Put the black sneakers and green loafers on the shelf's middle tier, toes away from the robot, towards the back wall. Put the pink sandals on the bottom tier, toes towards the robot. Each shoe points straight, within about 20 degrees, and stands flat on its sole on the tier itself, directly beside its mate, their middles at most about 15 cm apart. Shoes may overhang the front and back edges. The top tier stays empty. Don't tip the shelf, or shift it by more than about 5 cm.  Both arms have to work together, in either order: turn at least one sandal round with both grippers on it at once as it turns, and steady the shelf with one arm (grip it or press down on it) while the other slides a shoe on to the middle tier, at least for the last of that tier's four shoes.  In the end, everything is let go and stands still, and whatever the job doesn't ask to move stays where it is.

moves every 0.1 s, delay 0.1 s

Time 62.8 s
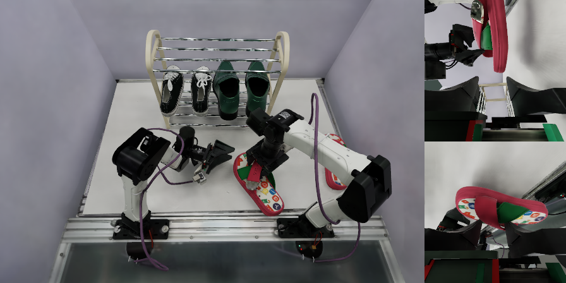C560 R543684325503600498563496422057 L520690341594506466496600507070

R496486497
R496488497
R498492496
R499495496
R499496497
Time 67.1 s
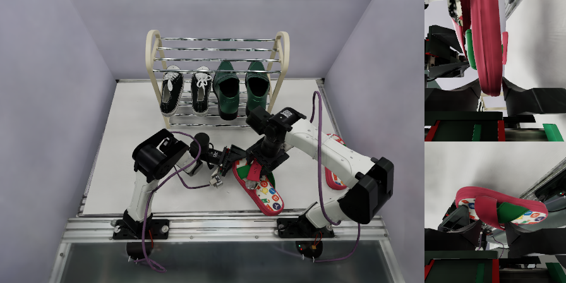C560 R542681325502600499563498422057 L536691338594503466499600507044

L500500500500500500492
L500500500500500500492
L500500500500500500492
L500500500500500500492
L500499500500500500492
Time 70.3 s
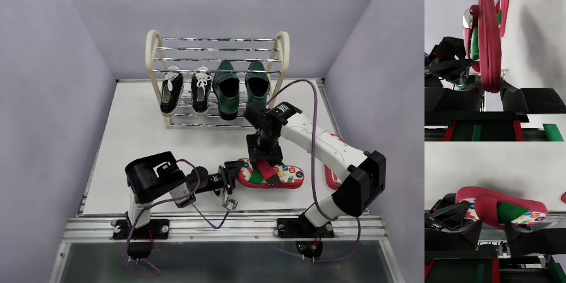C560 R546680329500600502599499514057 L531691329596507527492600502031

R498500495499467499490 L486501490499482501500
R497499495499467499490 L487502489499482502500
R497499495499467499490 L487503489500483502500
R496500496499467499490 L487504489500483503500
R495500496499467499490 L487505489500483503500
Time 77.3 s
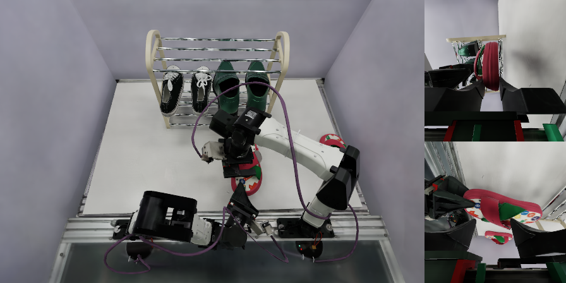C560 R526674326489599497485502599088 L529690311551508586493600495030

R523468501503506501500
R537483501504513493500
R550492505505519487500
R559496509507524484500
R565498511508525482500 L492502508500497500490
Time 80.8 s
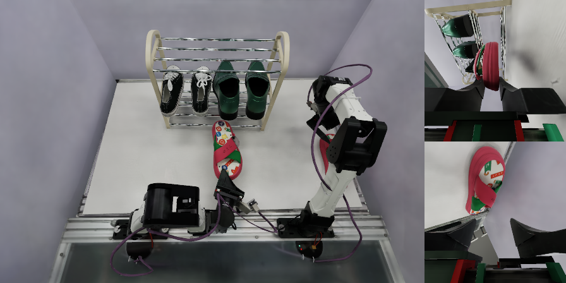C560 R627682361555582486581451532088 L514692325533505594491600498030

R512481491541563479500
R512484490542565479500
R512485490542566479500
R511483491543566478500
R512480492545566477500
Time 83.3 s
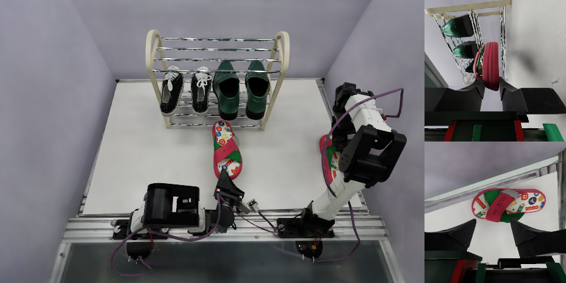C560 R633689359556582486476500403088 L514692325533505594491600498030

R514489487494500491500
R512489489495500492500
R508491491496500494500
R506492494498500496500
R503494497
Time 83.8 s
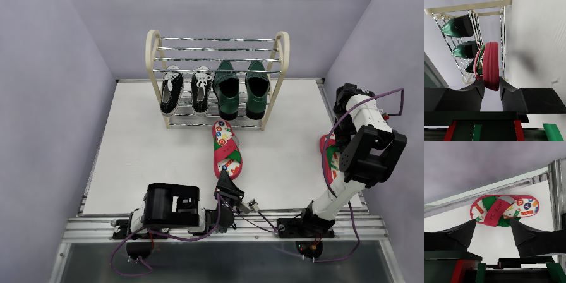C560 R636688356560578482476496403088 L514692325533505594491600498030

R502495500
R500497501
R499499502
R499500502
R499501502
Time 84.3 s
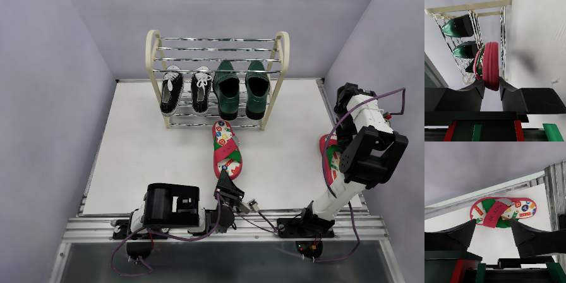C560 R637686356562576481475496403088 L514692325533505594491600498030

R499501502
R499501502
R499501502
R499501502
R499501502
R499500502
R499501502
R501514502500501501500 L493498499497507498490
R504528502 L487498498495513497490
R503535501 L476492498494517495490
R502540499 L471484498494517493490
R501539501 L483483509497514493490
R501539503 L496487519500510495490
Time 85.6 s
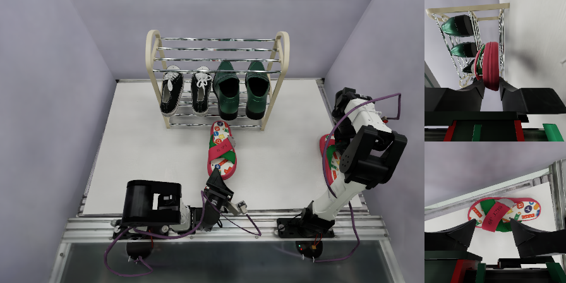C560 R638692355562576482475497403088 L506689326544508590493600495030

R501532502 L506497531501508498490
R500524501 L509501536502508499490
R500517501 L510499525502508499490
R499514499498501501460 L513495527502508497490
R499515497497501501460 L515492529503507495490
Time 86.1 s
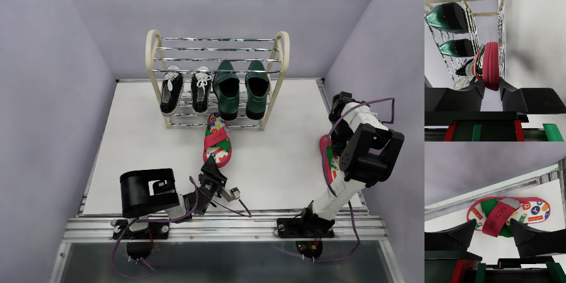C560 R638697357563576483475499403077 L503691339545511589491599493030

R499515497497501502460 L516491527503507495490
R499514498498501502460 L511494532503505496490
R498514498498501502460 L510495533503505497490
R498514498498501502460 L512493529503505496490
R498514498 L511493532503504496490
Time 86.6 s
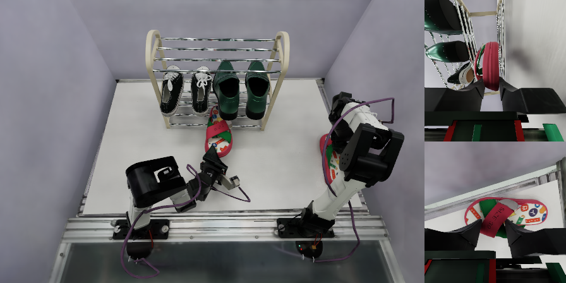C560 R638697356563576482475498403060 L504694354545511588491599492030

R498514498 L511494533503505497490
R498514498 L511494529503505497490
R498504498 L508497533503504498490
R498494498 L509499532502504498490
R495491499498493501490 L510500536502504498490
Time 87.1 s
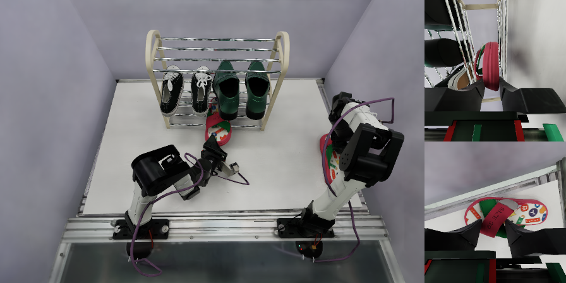C560 R638697356563576482475498403060 L504696367545511589493599492030

R493489501499484500490 L509500538502503498490
R489486502499476500490 L509496537504503497490
R484484501499471500490 L509493536505503496490
R482482501499468500490 L507493524506503495490
R479480505501467499490 L505494513507502495490
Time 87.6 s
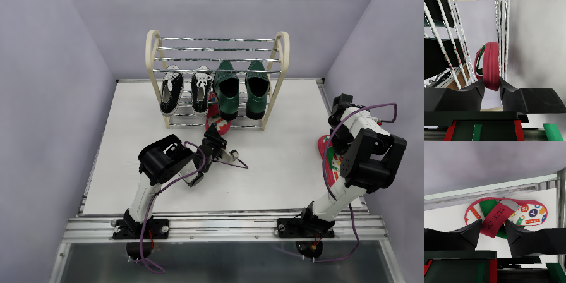C560 R636697354564576492494494400059 L504699382543510590494599491030

R477478506502466499490 L505502502505502497490
R477477508503466498490 L507505499504503498490
R476476508504466498490 L507500499504502497490
R474477508504466498490 L506498499503502498490
R471478507504466498490 L506498499502502498524
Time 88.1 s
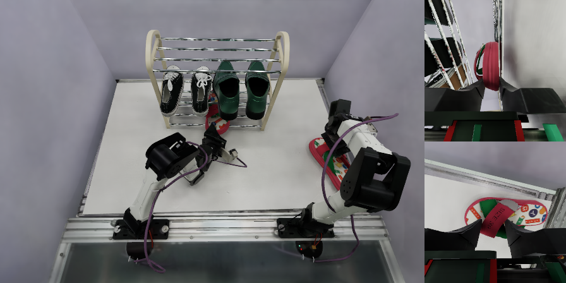C560 R628694351561578514531493405059 L504703383543508590494600494030

R469479506505466498490 L506499498501502498524
R467480505505466499490 L506498498501502498520
R466480504505467499490 L505498498501502498500
R464480504505467499490 L500497487500502499500
R463481504505468499490 L496496478498502500500
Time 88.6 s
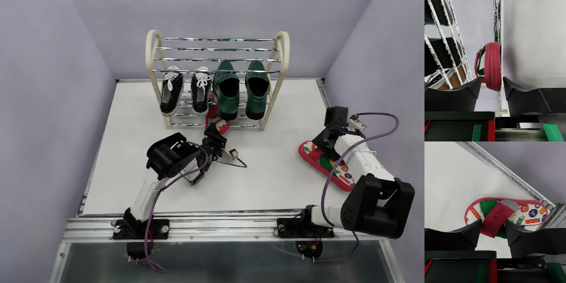C560 R617691349551579534563493422059 L504703383543508590494600494053

R472483506505475499490 L495497477498502500500
R478484507506480499490 L493491476496502500500
R483486507505484499490 L497485477496502499500
R484488506505486500490 L496485477495502500500
R485486507506488500490 L497489479495502500500
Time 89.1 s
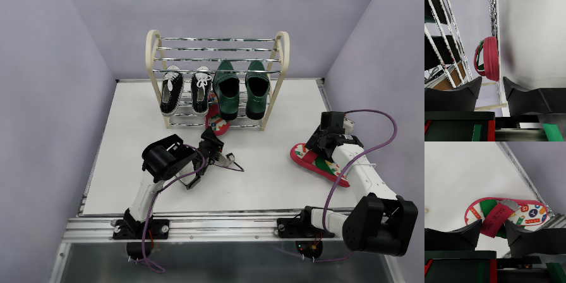C560 R609690348542579544578493438059 L500701377543512589492599490053

R487486507506489500490 L497496481494501501500
R487486506506490499490 L497502482494501502500
R488487506506491500490 L498503482494501502500
R488487506506491500490 L498500482494501501500
R489487506506492500490 L497499483495501500500
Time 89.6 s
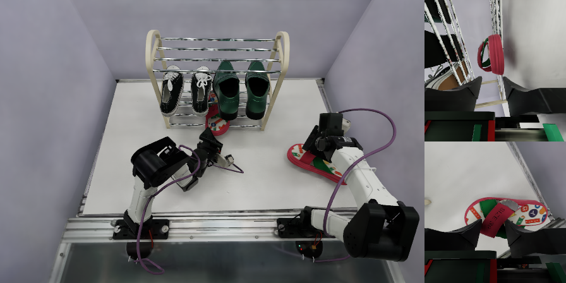C560 R606690348538579548583494444059 L499700373543517589490599486053

R490488506505493500490 L498499485495501500500
R492488506505494500490 L499501487496501500500
R493489506505495500490 L500503489497501500500
R494488506505495499490 L500503490497501500500
R495488506505496499490 L501502490
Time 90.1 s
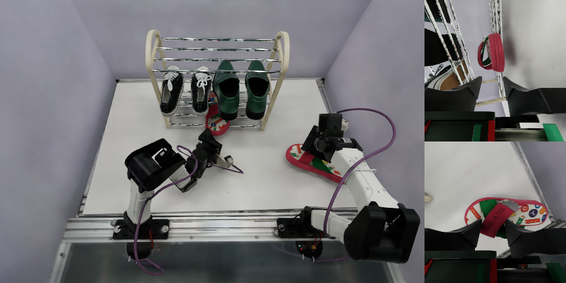C560 R605689348536579549584494447059 L498699372543519589489598484053

R495488506505496499490 L501502490
R496489506505497500490 L501500492
R497492505504498500490 L500499496
R499495505503499500490
R499496505
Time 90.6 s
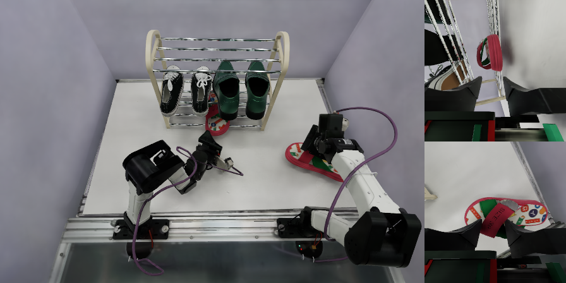C560 R604687348535578552586495449059 L498699370544520588490598482053

R500497505
R500497504
R500497504
R500498503
R500498502
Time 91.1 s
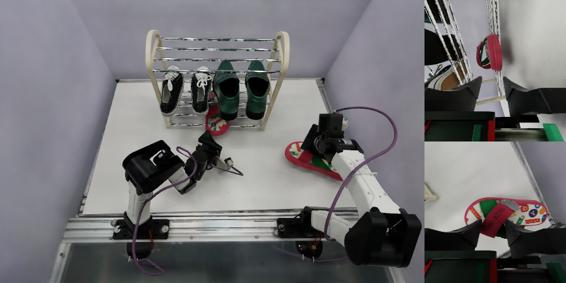C560 R604687349535577554586496450059 L498699370543521588490598482053

R501499501
R500499501
hold
R491498501500494500490 L502495486500504499517
R481498501501489500490 L505491472499508499517
R475497501501485500490 L507487463499510498513
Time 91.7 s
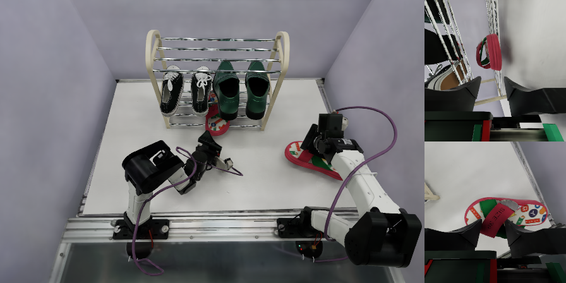C560 R602687350533577555588496453059 L497699366545522587488598481069

R473496500501482500490 L512484459500510496500
R474497498500482500490 L513488459499509496500
R476500497499482500490 L511496460498507498500
R476501495499481500490 L510497460498506498500
R476500494499481500490 L509497461499504498500
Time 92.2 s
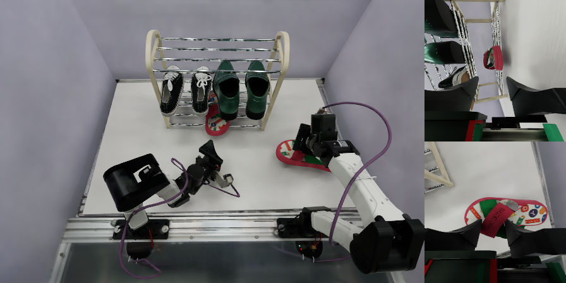C560 R592684351521575562596497471059 L502693351556519580490598483070

R477500493499482500490 L508498463499503498500
R476501491498481500490 L511499463500502498500
R476502490497480500490 L512499464501501498500
R478502489497481499490 L512499466501500498500
R478502488496480499490 L515498468502500497500
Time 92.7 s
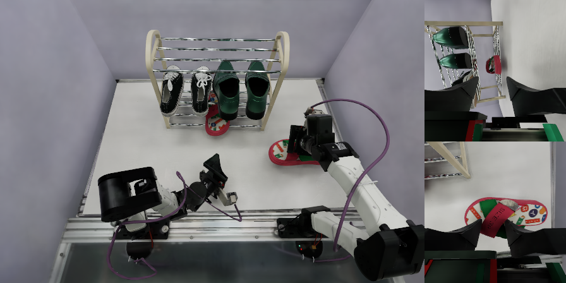C560 R583682350507574567600498492059 L509691334564517575491598485070

R478500487496480499490 L518497470503500497500
R479500488496481500490 L521497472504500496500
R478497488497480500490 L529495475505502496500
R477494489498479500490 L536491478506503494500
R478491490499480500490 L537488481507503494500
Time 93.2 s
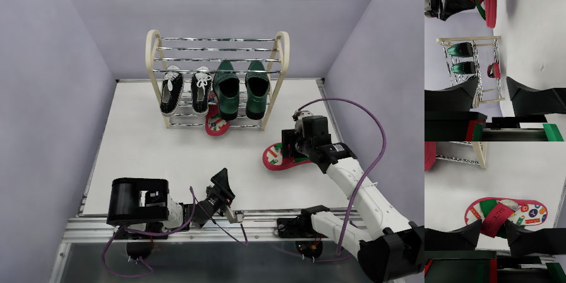C560 R575682347491576564599497517059 L518692320569514571492599489070

R474490489499478500490 L527490488505502496500
R471490488498475501490 L515492495504500497500
R468490487498472501490 L506494500503499498500
R466491487498471501490 L505495501
R464494488497471500490 L506497500
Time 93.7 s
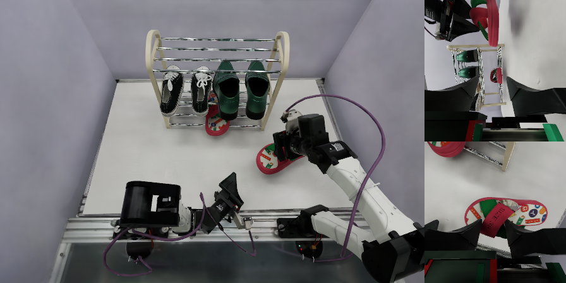C560 R566678345476576561591497541059 L523690317571509570494600493070

R462496488497470500490 L506498500
R461497490497470500490 L506499500
R461496492498470501490 L504499500
R460497494498472501490 L502498500
R462498495498474501490
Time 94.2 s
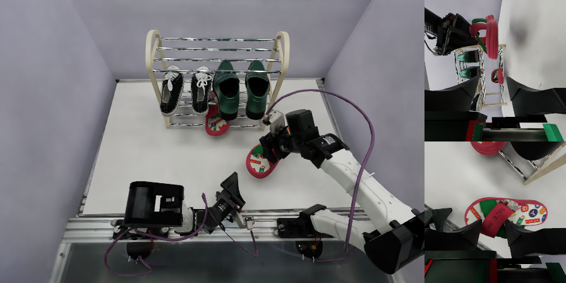C560 R550676344456577547570497571059 L524690317570508571495600494070

R468499495498478501490
R473499497499481501490
R478498498499485502490
R481498498499487502490
R483498498499489502490
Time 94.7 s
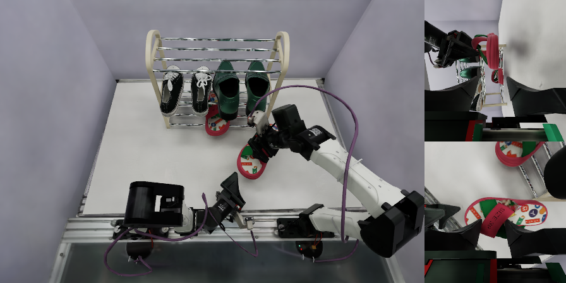C560 R541676344448577536554497584059 L524689317570508571495600494070

R484498498499490502490
R484498498499491502490
R485498498499491502490
R485498498499491502490
R488498498499493502490
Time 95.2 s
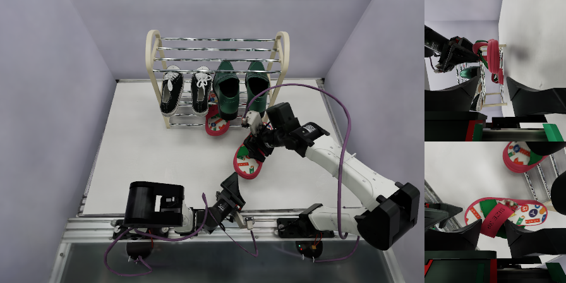C560 R537677344446578533548497588059 L524689317570508571495600494070

R491498498499495503490
R494498498499496503490
R494498498499497503490
R495498498499497503490
R495498498499497502490
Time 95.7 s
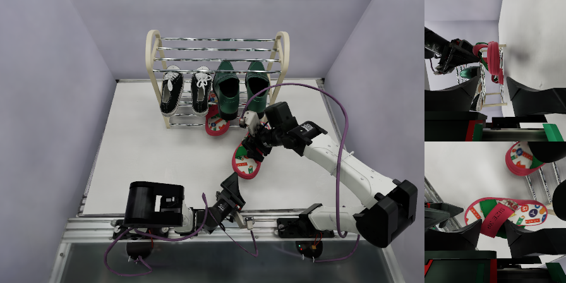C560 R536676344445577531545497589059 L524689317570508571495600494070

R496498499499497502490
R497499500
R498499500
hold
hold
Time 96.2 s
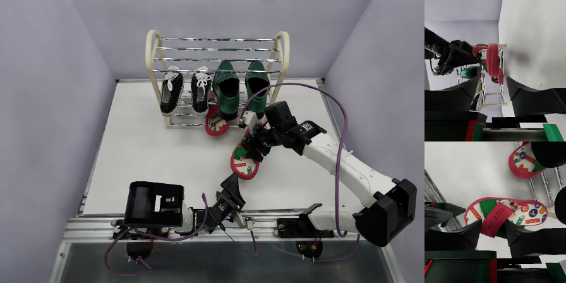C560 R534676344442576529542498591059 L524689317570508571495600494070

hold
hold
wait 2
L508502508500501499500
L517503517501503497500
L522503522501503498500
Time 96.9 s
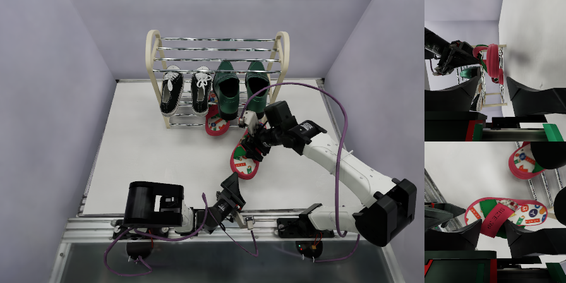C560 R534676344442576529542498591059 L526688318571506570497600494070

L522507525
L522506521
L523506519501503501500
L516510513501503503500
L509513507501502505500
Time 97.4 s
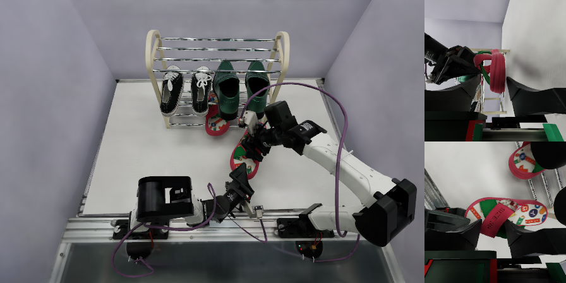C560 R534676344442576529542498591059 L534687326571503570502600494070

L502513503501502506460
L501512502501501505460
L501511502501501505460
R502503499 L501503502501501501468
R502503499 L501503502501501501470
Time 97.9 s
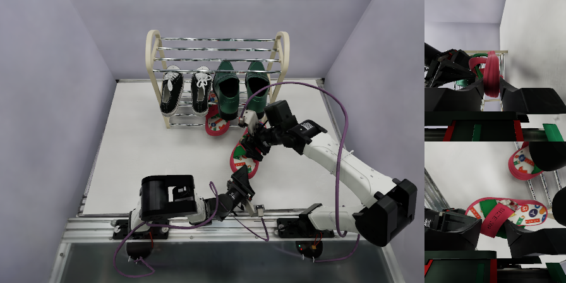C560 R534675344442576529542498591059 L535690327572506570498600494031

R501503499 L501503501501501501471
R501503498 L501503501501501501471
R501503498 L500502501
R501503498 L500502500
R501503498 L500502500
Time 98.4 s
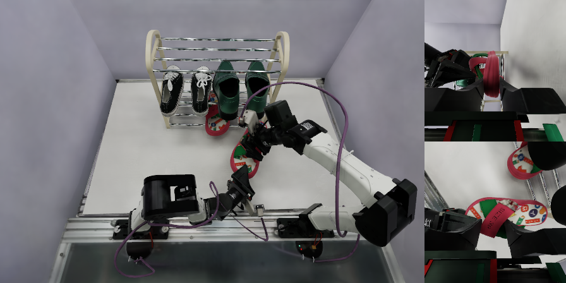C560 R534675344442576529543497590059 L535690327572505569498600495030

R500503497 L500502500
R500503497 L500502500
R500503497 L500502500
R500503498499500500530 L500502500
R501503498499500500530 L500502500
R501502498499500500528
L499497500
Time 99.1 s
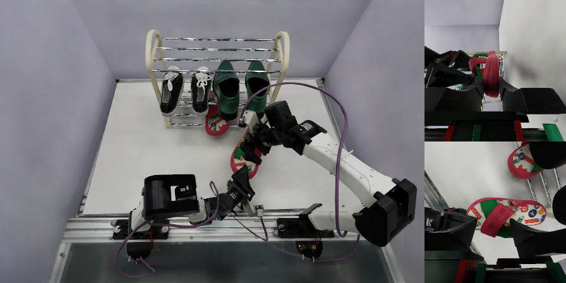C560 R534676344443577529543498590086 L535692327573507568495600495030

L498493500500499496490
L498492500500498496490
L498492501500498496490
L498492501500498496490
L499492500500499496490
R500484500502500504500 L499493500500499496490
R499469500504500509500 L499493500500499496490
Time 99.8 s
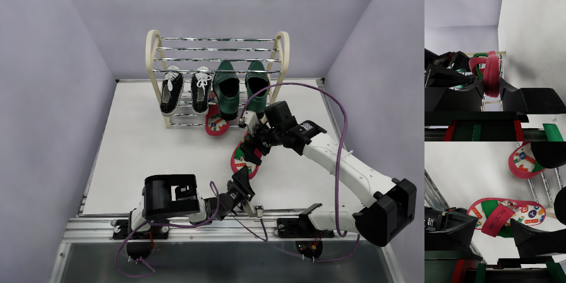C560 R534676344442576529542498591088 L535692327573508568494600495030

R499467500504500509500 L499495500
R499456502506501511500 L499497500
R499450504506501513500
R499457503505501511500
R510459503503501508500
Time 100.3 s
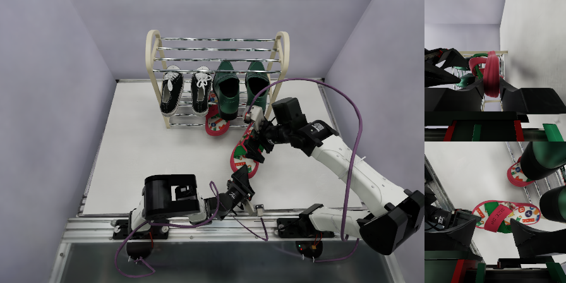C560 R534665343434568532541497591088 L535691328572505569497600495030

R520461501501501504500
R534472502 L503501499500496501490
R542482500 L506501498501491501490
R542495496 L508501499502488501490
R540500494499497500500 L512505497502487502490
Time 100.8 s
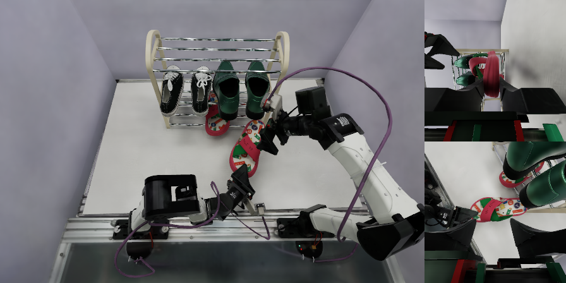C560 R544656346432564536546498589088 L535689328569503572500600496030

R535500494500495500500 L509513497502487505490
R531500494501495501500 L506516498502487507490
R523499494501494501500 L504515498502489508490
R517497494501494501500 L505513498502491509490
R514496495501495501500 L505513497502492509490
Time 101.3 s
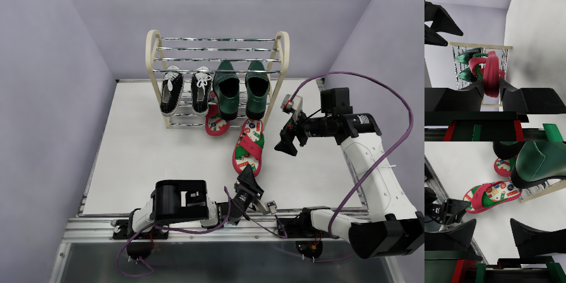C560 R559657345433565536546499589088 L538688328557499582506600498030

R513496497501496501500 L506515497502493510490
R511495499501497501500 L506516496502494510490
R509496500500497501500 L506517496502495510490
R508495500 L506515496502496510490
R508495500 L507514496502497510490
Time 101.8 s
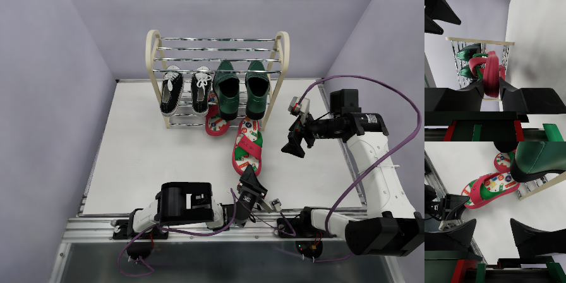C560 R564658344432565535544498590088 L539688328549498587506600499030

R509495500 L507513496501497510490
R506495500 L507513496501498509490
R503495500 L506514496501499510490
R500495500 L506516496501501511490
R499495500 L506516496501501511490
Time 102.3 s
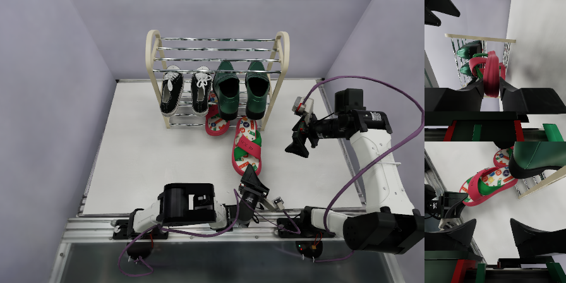C560 R566658344432565534543498590088 L539687328545497589506600500030

R500495500 L507515495501502510490
R500496501 L506514496501502509490
R500498500 L504510497500501507490
L502504499500501504490
hold
